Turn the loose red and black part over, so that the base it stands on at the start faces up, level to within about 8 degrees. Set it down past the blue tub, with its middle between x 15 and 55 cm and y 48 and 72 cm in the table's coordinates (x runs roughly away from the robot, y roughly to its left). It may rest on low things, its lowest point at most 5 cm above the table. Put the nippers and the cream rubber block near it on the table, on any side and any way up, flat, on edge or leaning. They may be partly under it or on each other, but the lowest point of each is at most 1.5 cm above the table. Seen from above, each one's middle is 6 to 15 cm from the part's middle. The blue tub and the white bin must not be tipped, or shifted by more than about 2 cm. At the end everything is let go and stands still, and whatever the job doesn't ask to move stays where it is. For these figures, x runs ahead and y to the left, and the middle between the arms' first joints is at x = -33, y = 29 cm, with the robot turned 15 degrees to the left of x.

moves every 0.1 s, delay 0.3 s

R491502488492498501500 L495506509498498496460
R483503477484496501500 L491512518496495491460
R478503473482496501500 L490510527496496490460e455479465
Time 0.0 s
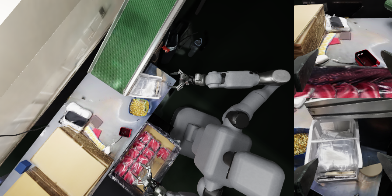C586 R536765301419557510512500599089e688717295 L476763147423526558561502580088e613773078

R477503474482496502500e478490521 L490509528496497491476e445454446
R478504473482495502500e477489520 L492517525494497490488
R480507474482495500500 L493518525494496489495
R479506473481496500500 L491514525495496489500e427464482
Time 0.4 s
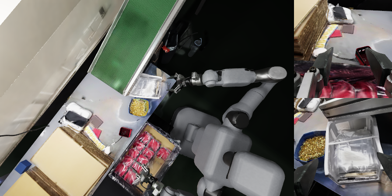C586 R530766292418556493507522597089e683716300 L471767153423538551554498584045e601770072

R479506473481496501500 L489514524494496490500e427470493
R479507473481495501500 L487514523494495490500
R479508473481495500500 L488513524495495490500
R479508473482496500500 L487511524495496491500e439493522
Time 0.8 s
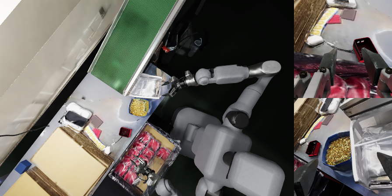C586 R521766280417550473500547588089e673713307 L468774162427554542548496588037e575755060

R479508473482496501500 L486511524495496491500e443494526
R480509472481495501500 L485512523495495490500
R480510472481495500500 L486513524496495490500
R480510473482495500500 L486516522496495490500
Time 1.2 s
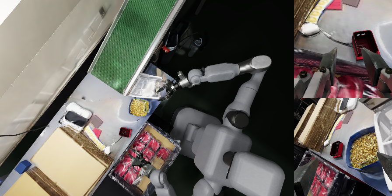C586 R512767267419536454493572569089e659712315 L463781172434569531539496592037e547752069

R480509472482495500500 L486518520495494490500
R479510472482496500500 L485522519495494490500e466497535
R479510471482496500500 L486525518495495490500e469492532
R482510473483495500500 L486527511495495491500
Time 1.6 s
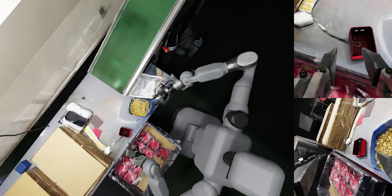C586 R503768256422520441487588546089e642713320 L458788180444580521531497595037e531754083

R485509478486496500500e453503501 L489526508497496492500
R487509483489497500500e458500499 L492523504497496494500e487491513
R493507489495498499500 L495513502498498497500e488483504
R493504492496499500500 L496510501498499498500
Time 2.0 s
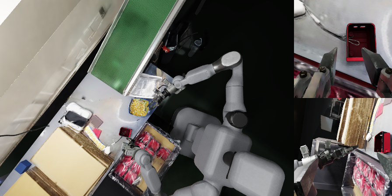C586 R497769246425504434484596524089e626716322 L454797186452587515526498597037e522753093

R493501492494499500500 L496512498499498498500
R493503490494498500500e477500497 L497513500499498497500e493488502
R495503492495498500500e478498497 L498511501e491482500
R496504494 L496507498
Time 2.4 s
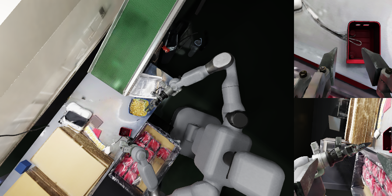C586 R493771242427497432484598513089e614716321 L452803187457589511522499597037e518749096

R496502495498499500500 L497507498499499499500
R495500496497499501500 L498507499e493486501
R496502495496499500500 L499506501499499498500e492482501
R496502495496500500500 L497505498
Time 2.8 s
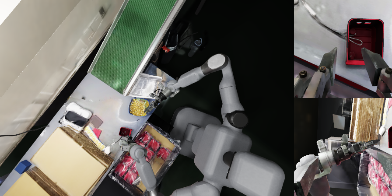C586 R491771239428493431483598507089e608717320 L451807187458590509521499598037e515745096

R498501496e490498498 L497503498
R499500498e493496499 Le498495500
Le498495500
hold
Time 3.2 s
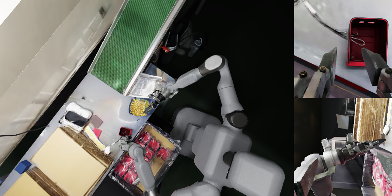C586 R490772237428489431483598502089e605718320 L450809187460591508520500598037e514742097

hold
hold
L497510501
L494518502500501500500
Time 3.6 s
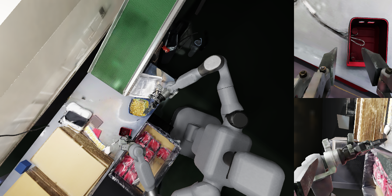C586 R490772237428489431483598503089e604718319 L450809187460591508520500598037e513741097

L495522501e496494503
L499514501e495487501
L497508499499501500500
L495508500
L496510499
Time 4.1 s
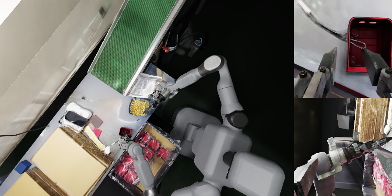C586 R490772237428489431483598503089e604717319 L449815188460591509521499598037e513741097

L499510501500501500500e496492502
L500510501e496490502
L497507499
L496507499499501500500
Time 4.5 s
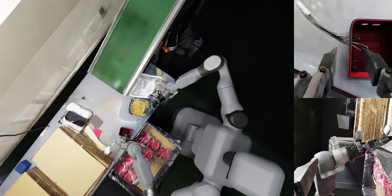C586 R490772237428489431483598503089e604717319 L448819189460591510522499597037e512739098

L497506501
L500504501
L501502501e498494501
L501502501e498494501
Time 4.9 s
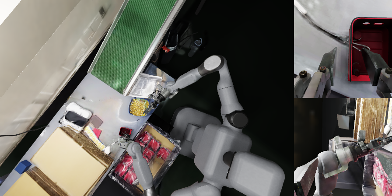C586 R490772237428489431483598503089e604717319 L446821188460591510523500597037e511736099

hold
hold
hold
hold
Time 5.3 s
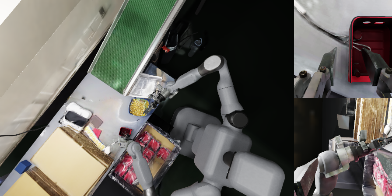C586 R490772237428489431483598503089e604717319 L446822188460591510524500597037e510736099

L500500501500500500463
L500500501500500500463
L500500500500500500474
L500499500500500500493
hold
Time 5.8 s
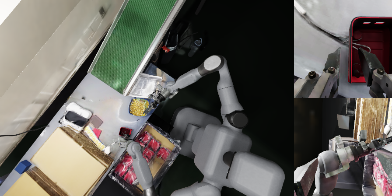C586 R490772237428489431483598503089e604717319 L446822189460591510524500597017e510735099

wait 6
R499500499 L499485499506500499498
R497500497 L498470498512501498498
R496500496 L494464495513500499498
R496500496 L498464500515501499498
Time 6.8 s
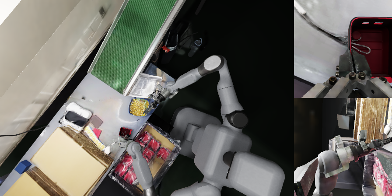C586 R490772237428489431483598503089e603717319 L447821189462592513524497597003e512734097

R495500495 L501464503518502498498
R496500497 L499475500511500499498
R497500496 L501482502511500499498e510489484
R496500496 L507480511517502498498e513490481
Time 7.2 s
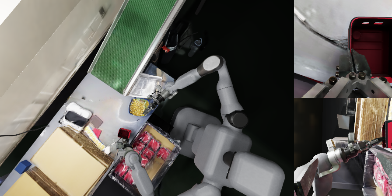C586 R488771236428489431483598503089e602718319 L446806189464587533525474593003e517730086

R495500494 L505480506519501498498
R494500494 L507483510519501497498
R494500494 L510489513519501497498
R495500494 L510490514519500497498
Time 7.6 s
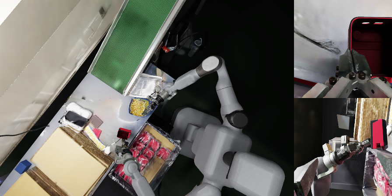C586 R487771234428489431483598503089e600718318 L447797192467578552526454585003e522728078

R495500494 L512493513518501497498
R495500495 L511493514519501497498
R494500495 L510494513519501497498
R494500495 L509495512518500497498
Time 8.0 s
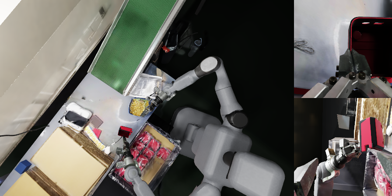C586 R485771232428489431483598503089e598718318 L451792197470564570525434571003e527729073

R495500494 L509494512518500497498
R495500494 L510493513519501496498
R495501494 L510493513519501496498
R494501494 L509492513519501497498
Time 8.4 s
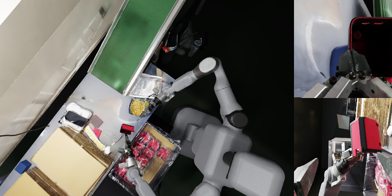C586 R482770230428489431483598503089e596718317 L456788204473543586524416549003e530732071

R495501495 L508492512517501497498
R496500496 L506493509515500497498
R496500497 L505494507512500498498
R497500497 L504495505509500498498
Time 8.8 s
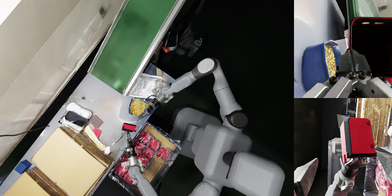C586 R480770228429489431483598503089e594719316 L460782210477516596520404521003e531737073

R498500497 L502494504507500499498
R498501498 L501494503506500499498
R498501498 L501496502505500499498
R498501498 L501496502505500499498
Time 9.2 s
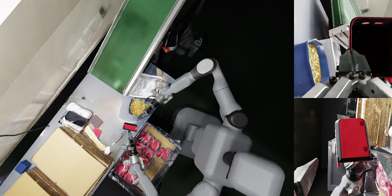C586 R479770227428489431483598503089e593719316 L462779213478504597518402508003e531741074

R499501498 L501495503505500499498
R499501498 L501495503505500499498
L500498501503500500498
hold
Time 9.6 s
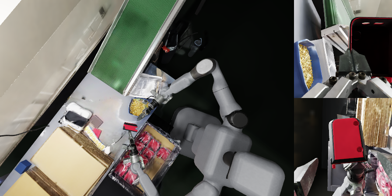C586 R478770226429489431483598503089e592719315 L463777214478496598517401500003e530743076

hold
hold
hold
hold
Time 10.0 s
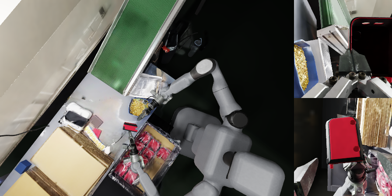C586 R478770226429489431483598503089e591719315 L463776214478493597517401497003e530744076

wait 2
R491498492
R483496485
R482495481
R490497489
R492499491
R492499492e497508497
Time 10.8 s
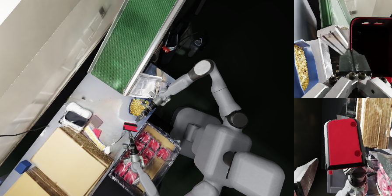C586 R474769222428490431483599503089e588720314 L463776214478493597517401497003e530744076

R492498490e497509497
R493497493
R494498494
R495499495
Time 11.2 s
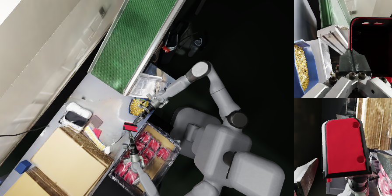C586 R470769219428490431483598503089e585721312 L463776214478493597517401497003e530744076

R496499495
R496499495
R495499495
R497499497
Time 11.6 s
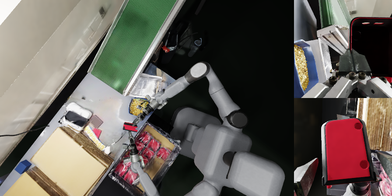C586 R468768216428490431483598503089e583723311 L463776214478493597517402497003e530744076

Re502505500
Re503505501
hold
hold
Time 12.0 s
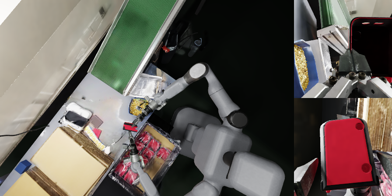C586 R467768214429490431483598503089e582723310 L463776214478493597517402497003e530744076

hold
hold
hold
R500500500500499500460
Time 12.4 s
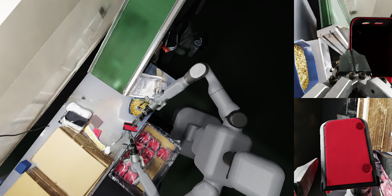C586 R467768215428489431483598503089e582724310 L463776214478493597517402497003e530744076

R500500500500499500460
R499500501500500500460
R499500501500501500460
R499500501500500500460
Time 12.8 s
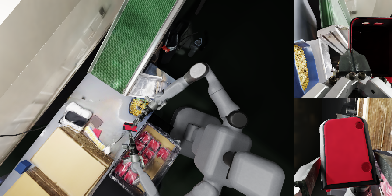C586 R467768215429490430483599503072e583724310 L463776214478493597517402497003e530744076

R499500501500500500460
hold
hold
hold
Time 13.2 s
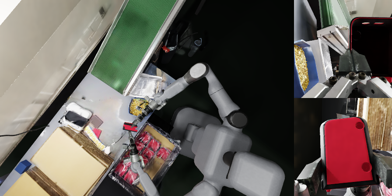C586 R467768215429490430483599502072e583724310 L463776214478493597517402497003e530744076

hold
L501500500500500500528
L501500500500500500528
L500500500500500500524
L499501499500500500508
hold
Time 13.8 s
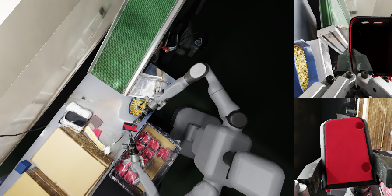C586 R467768215429490431483599503072e583724310 L463776214478493597517402497022e530744076

hold
hold
hold
L503502486
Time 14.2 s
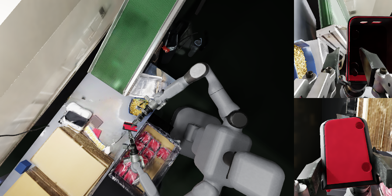C586 R467768215429490431483599503072e583724310 L463776214478493597517402496030e531744076

L507502471
L504504476
L505503479
L508500475
R496507500508499500490 L505500470
R491514500516497500490 L506499474
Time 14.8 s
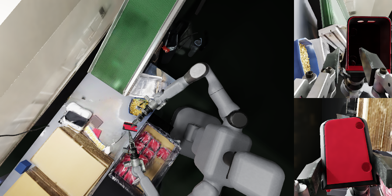C586 R467768215429490431483599503072e582724310 L464776206478493597517402496030e534741072

R486515501519497501490 L506498478
R485515502519497501490 L505498479
R487517502519496500490 L504497482
R487516502520496500490 L503497484
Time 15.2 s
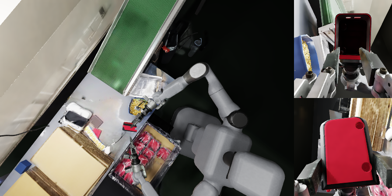C586 R464773215431502428482597519072e580720309 L467775194478493597517402496030e538736066

R486516502520497500490e490487494 L503497486
R486515501519497500490e489489492 L503497487
R486514502518497500490 L503496487
R486514501519496500490 L503496488
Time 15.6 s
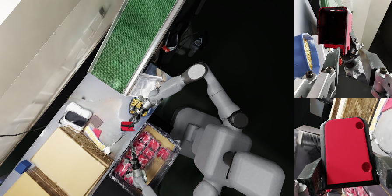C586 R460780215435520427481589541072e576714307 L468773189478493597517402496030e541733063

R486516502520496500490 L503497488
R486515502520496500490 L503497488
R486515502519496500490 L503497487
R486516502519497501490 L503496487
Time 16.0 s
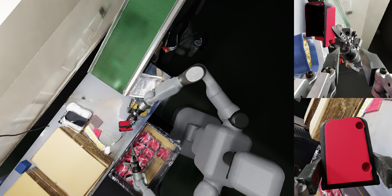C586 R455786215438539432479575563072e570708303 L468771184478493597517402496030e544730061

R486517502520497500490 L502497488
R488517501520496500490 L502497488
R486515501519496501490 L502497488
R486517503519497500490 L503496487
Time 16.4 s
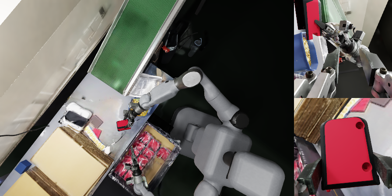C586 R449795216442559444475553581072e562702294 L469769179479493597517402496030e546727059

R486519503520497500490 L503496488
R486519502520496500490e482504475 L503497488
R485526501519496500490e482514476 L503497488
R484529500516497500490 L502498489
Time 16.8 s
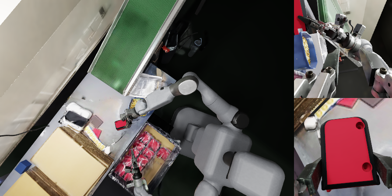C586 R444802217444572459470529591072e554699284 L470767174478493597517402496030e548724058

R490524498511498499490 L501499492
R492521501506499500490 L501500494
R493520504504500500490e496522496 L501500494
R495521503503500499490e497524498 L501500495
